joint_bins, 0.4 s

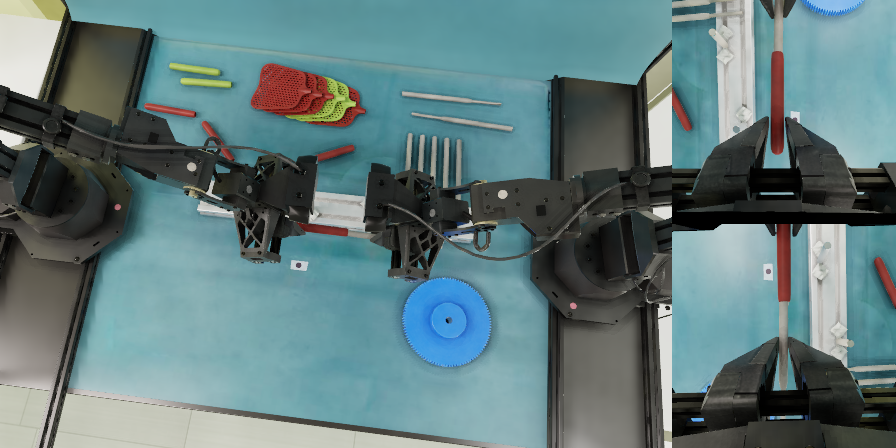R joints 7 -10 34 -4 35 8, -29 -78 161, 0 53 -85, 100 0 0, 8. L joints -4 -5 28 3 32 -6, -26 40 160, -1 -55 -83, -100 1 0, 12. Camera -239 -27 897, 29 2 -96, 11 -99 1

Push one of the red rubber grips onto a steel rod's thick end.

128 130 125 128 128 127 0 128 130 126 128 128 128 0
